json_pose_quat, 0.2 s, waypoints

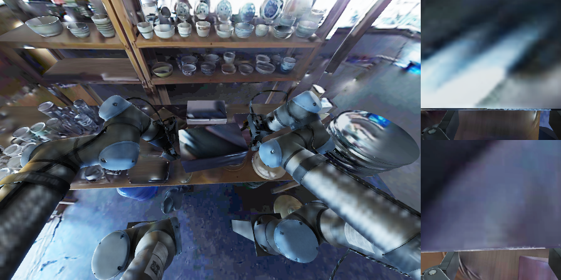R 406 -190 230, 12 44 -89, 97 14 20, 88. L 362 119 230, 5 -42 -91, -99 -15 1, 88. Camera 81 6 760, 52 -6 -85, -5 -100 3
{"right": {"position": [0.406, -0.190, 0.230], "rotation": [0.096, -0.620, -0.749, -0.216], "gripper": 0.088}, "left": {"position": [0.362, 0.119, 0.230], "rotation": [0.145, 0.741, -0.636, 0.161], "gripper": 0.088}}

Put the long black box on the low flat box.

{"right": {"position": [0.429, -0.188, 0.277], "rotation": [0.095, -0.623, -0.746, -0.217]}, "left": {"position": [0.388, 0.117, 0.277], "rotation": [0.144, 0.737, -0.640, 0.163]}}
